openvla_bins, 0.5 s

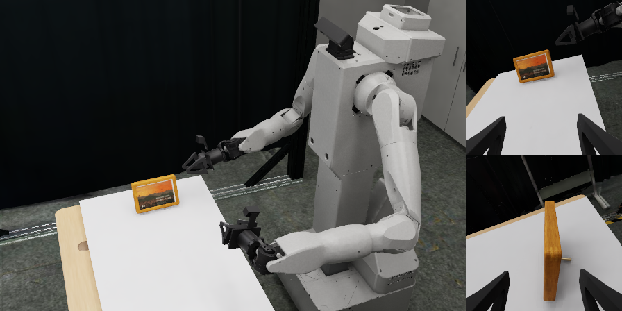R -180 51 2037, -89 38 -25, -34 -18 92, 62. L -7 216 1638, -48 -38 79, 85 2 53, 62. Base. Head 0 45. Camera 1328, 0 -83 -56

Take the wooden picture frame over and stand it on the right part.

141 116 126 127 129 127 179 128 128 128 128 128 128 179 128 128 128 128 128
